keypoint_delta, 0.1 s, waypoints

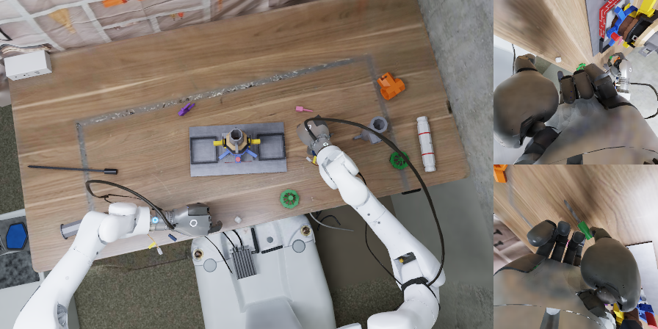R 205 1333 304, 28 96 6, 21 0 -98, 13, tips -44 -148 236, -43 -171 236, -11 -127 172, 11 -127 167, 23 -134 139. L -122 1286 33, 15 94 29, 96 -22 20, 54, tips -79 133 220, -78 200 222, -32 148 127, -13 151 125, 2 166 111. Camera 1384, 0 99 16, 100 0 0

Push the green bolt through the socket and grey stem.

R484491463492496520492500548 L500499501503499500495501498t500500500i500500500r500500500
